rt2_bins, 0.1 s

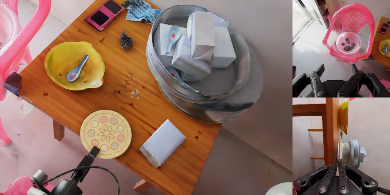R 229 -64 21, 90 -43 -2, 2 -1 100, 10. L 343 536 376, 44 0 -90, 0 -100 0, 88. Camera 7 -7 851, 45 -22 -86, 5 -96 27

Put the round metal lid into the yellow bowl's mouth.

0 128 128 142 128 128 128 255 128 128 128 128 128 128 0
